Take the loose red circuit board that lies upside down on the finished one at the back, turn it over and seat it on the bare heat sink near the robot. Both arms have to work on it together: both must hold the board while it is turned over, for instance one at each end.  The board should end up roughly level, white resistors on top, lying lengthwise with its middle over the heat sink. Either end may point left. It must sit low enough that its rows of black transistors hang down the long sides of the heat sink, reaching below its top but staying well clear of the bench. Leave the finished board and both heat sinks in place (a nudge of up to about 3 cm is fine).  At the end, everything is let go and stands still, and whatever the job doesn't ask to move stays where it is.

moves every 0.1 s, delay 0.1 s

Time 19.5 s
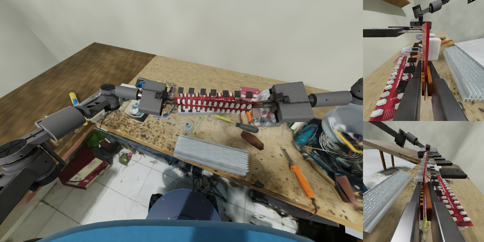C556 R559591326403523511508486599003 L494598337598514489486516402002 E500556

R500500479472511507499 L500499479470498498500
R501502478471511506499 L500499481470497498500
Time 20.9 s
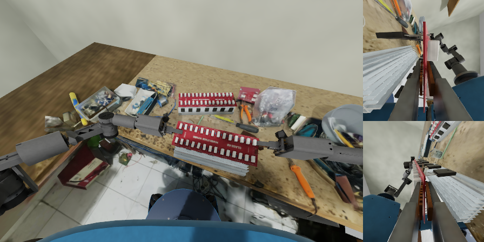C556 R559606295405521524524596514004 L495608307598510482506403476006 E500556

R499507494495500502498 L500507497495500502495
R499503496 L500503499
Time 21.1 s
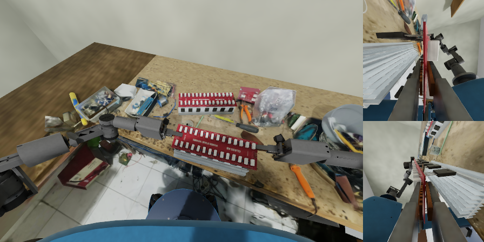C556 R559608293405520524523597510004 L495610306598511482507402479006 E500556

R499500498
hold
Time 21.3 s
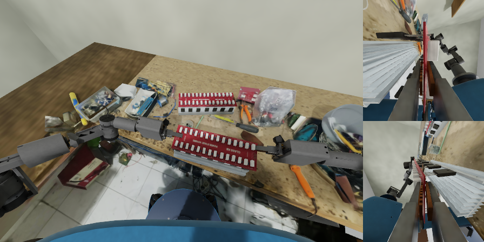C556 R559609293405520524523597510004 L495610306598511482507402479006 E500556

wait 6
R500500498 L501500501
R500501498 L501500500
R501503497 L502502499500499501495
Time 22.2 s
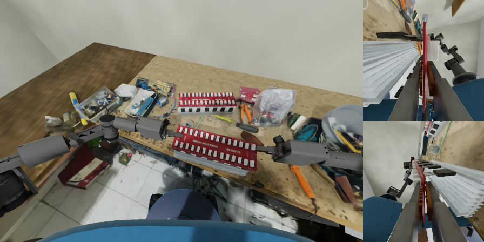C556 R560609293405520524523597510004 L495610306598511482507402479006 E500556

R502506496499500499498 L502505498500499502495
R502507496 L502507498500499503495
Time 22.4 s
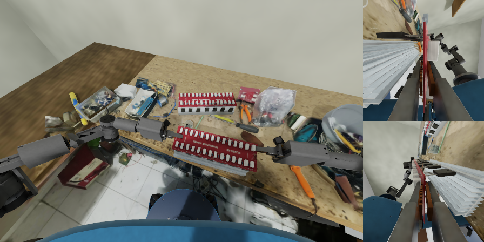C556 R560610292405521524524597510004 L495611305598512482508403479006 E500556

R501507497 L502507499
R501507498499500499497 L502507500500499502495
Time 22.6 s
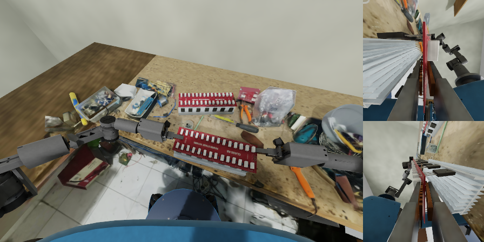C556 R560612292405521524524597510004 L496613305597514482510403478006 E500556

R501507499 L501507501
R501506502498500499497 L501506503498499502494
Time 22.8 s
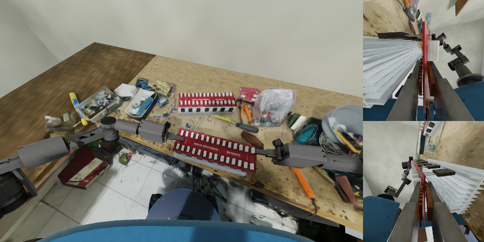C556 R561613292405522524525596510004 L496614305597515483511403478007 E500556

R501506503497500499497 L502505505497499502494
R501505504494500500497 L502505506496500503494
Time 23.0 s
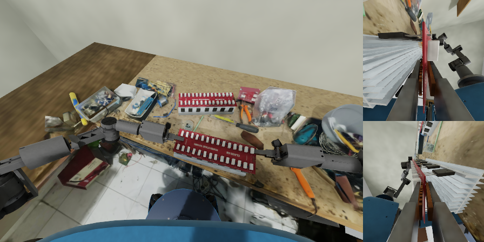C556 R561615292406524523526596508004 L496616305597516483513403480007 E500556

R501505504492500501497 L502504506493500503494
R500506504492500502497 L501504505492500503494
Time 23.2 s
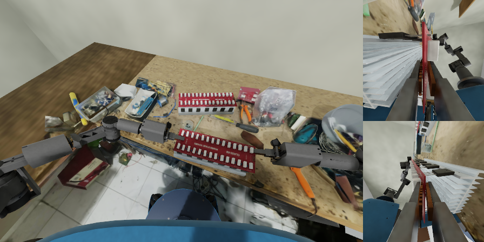C556 R561616294406524522525597502004 L496617306597518482515402485007 E500556

R500506503491500502497 L501505504492500504494
R500506501493500501497 L501506503494499503494
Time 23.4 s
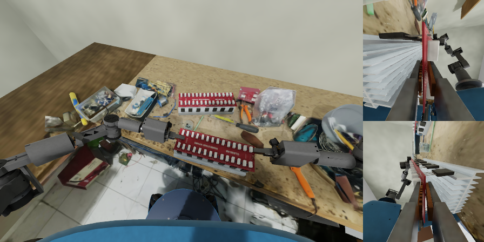C556 R562618294405524521524597496004 L497618307596519481518402491008 E500556

R500507500495500500497 L501506502496499502493
R500508500496500499497 L500507501497500502493
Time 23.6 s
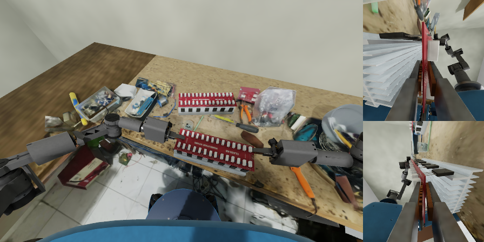C556 R562619295405525520524597494004 L497619307596520481519402493008 E500556

R499508499 L499508500499500502493
R499507498499500499497 L500508501500500502493
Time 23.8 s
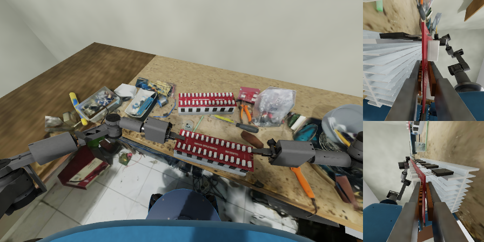C556 R562621295406526520525596493004 L497621307596521480520402493008 E500556

R500507499 L500508501
R500504499499500499497 L500505501500499501493
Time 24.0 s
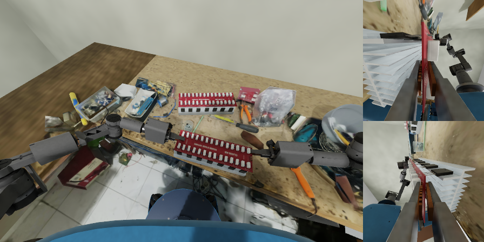C556 R562623295406527520526596492004 L497622307595522480521403493008 E500556

R499502499 L500502501
hold
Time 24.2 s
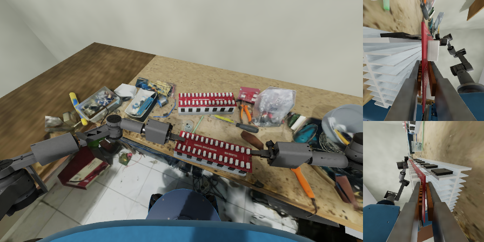C556 R562623294406528520527596492004 L497623307595523480522403493008 E500556

hold
hold
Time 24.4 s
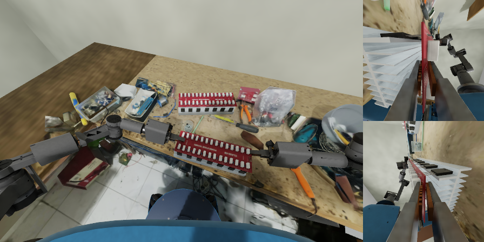C556 R562623294406528520527596492004 L497623307595523481522403493008 E500556

hold
R500499500499500500514 L500500501499500501514
R500499500499500500512 L500500501500500501510
R499499499500500500506
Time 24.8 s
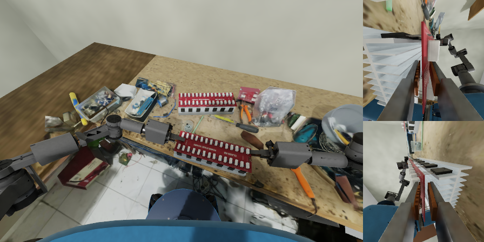C556 R562623294406528519527596491017 L497623308595524480522403492019 E500556

hold
hold
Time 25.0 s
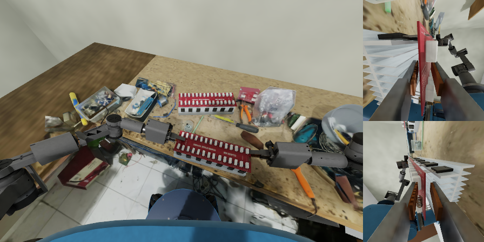C556 R561623294406528519527596491016 L497623308595524481522403491018 E500556

hold
hold
hold
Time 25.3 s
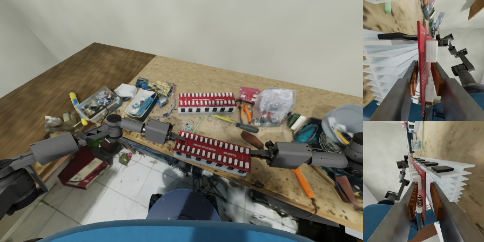C556 R561623294406528519527596491016 L497623308595524481523403492018 E500556

hold
R502499500 L498499501
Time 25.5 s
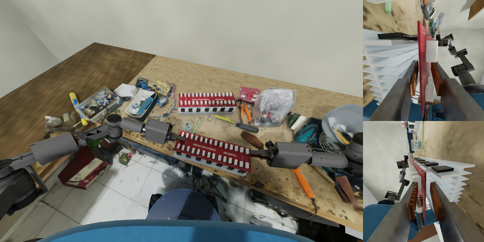C556 R561623294406528519527596491016 L497623308595524481523403492018 E500556

R504499500 L496498501
R511496498 L489496502
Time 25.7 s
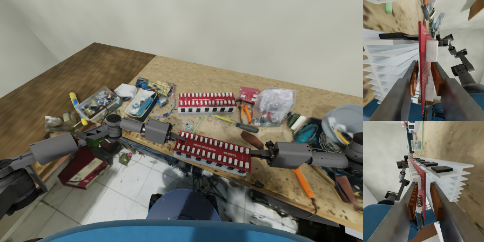C556 R561623293406528519526596491016 L496623308595524481523403492018 E500556

R517493497 L483495503
R522492497 L479493505
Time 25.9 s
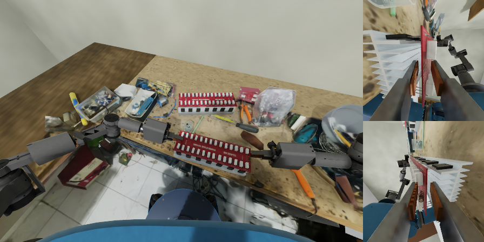C556 R565621292406528518526596491016 L492623309595524481523403492018 E500556

R524491496 L477492505
R521490496 L479491504
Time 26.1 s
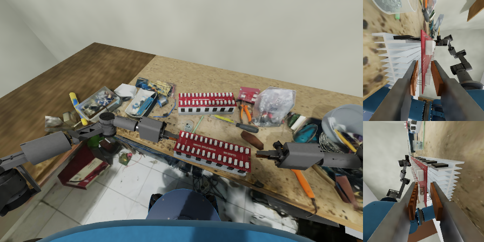C556 R569619291406527518526596491016 L487621310595524481523403492018 E500556

R518490497 L482490503
R511493498 L489493502
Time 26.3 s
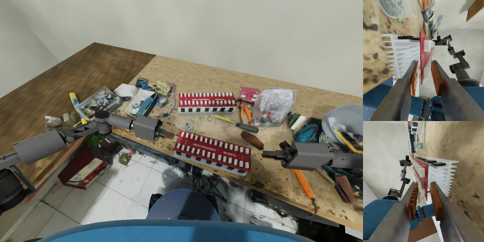C556 R573617291406527518526596491016 L484619311595524481523403492018 E500556

R506496500 L494496502
R502498500 L498498501
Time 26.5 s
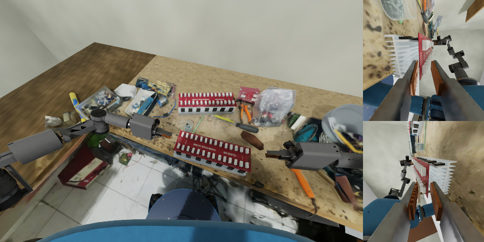C556 R574616291406527518526596491016 L482618311595524481523403492018 E500556

hold
hold
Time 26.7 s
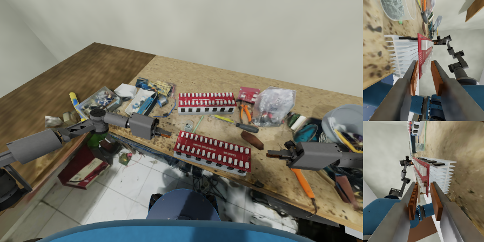C556 R575616291406528518526596491016 L482618311595524481523403492018 E500556

hold
hold
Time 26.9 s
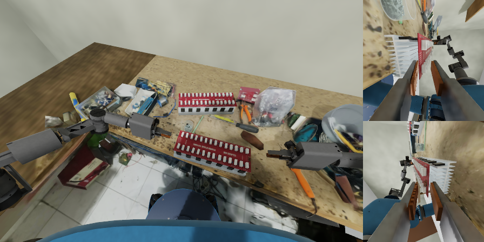C556 R575616291406528518526596491016 L482618311595524481523403492018 E500556

hold
hold
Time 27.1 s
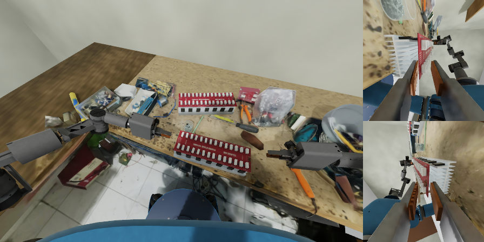C556 R575616291406528518526596491016 L482618311595524481523403492018 E500556

hold
hold
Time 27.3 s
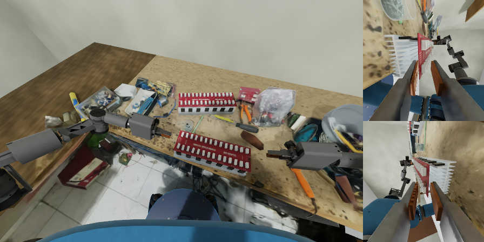C556 R575616291406528518526596491016 L482618311595524481523403492018 E500556

hold
hold
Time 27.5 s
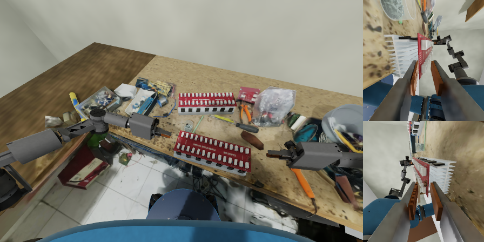C556 R575616291406528518526596491016 L482618311595524481523403492018 E500556

hold
hold
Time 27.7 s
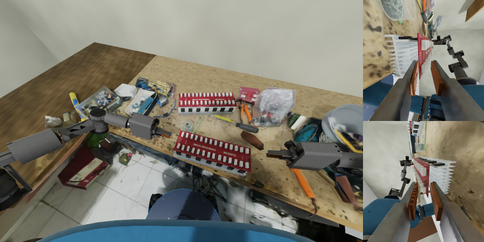C556 R575616291406528518526596491016 L482618311595524481523403492018 E500556

done
